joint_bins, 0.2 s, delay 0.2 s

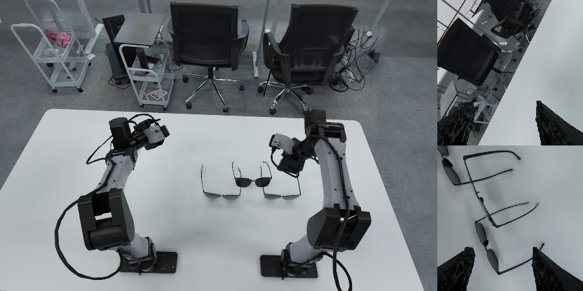R joints -4 93 95 -83 -19 -70, 314 -216 211, 16 31 -94, 92 -39 2, 59. L joints 14 91 60 2 42 66, 452 242 205, 79 -51 -36, -59 -45 -66, 60. Camera -96 19 936, 54 0 -84, 3 -100 2

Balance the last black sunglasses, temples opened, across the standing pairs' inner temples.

128 127 127 129 128 127 162 128 128 128 128 128 128 164
